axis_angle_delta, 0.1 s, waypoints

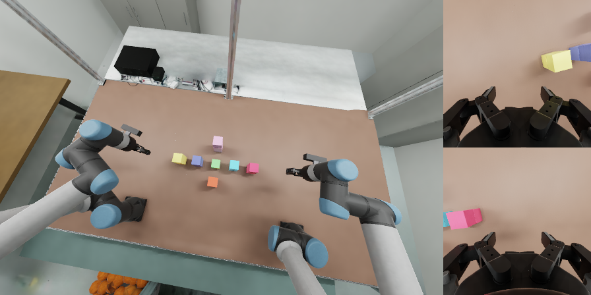R 356 -434 241, 0 0 -100, -11 -99 0, 85. L 365 444 254, 0 0 -100, -25 -97 0, 85. Camera 250 -34 959, 27 4 -96, 15 -99 0

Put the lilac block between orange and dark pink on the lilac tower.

right position: 0.0 0.0 0.0; rotation: 0.05 0.13 0.99 0.4; gripper: 8.5
left position: -2.5 3.3 -1.4; rotation: 0.00 0.00 -1.00 1.2; gripper: 8.5
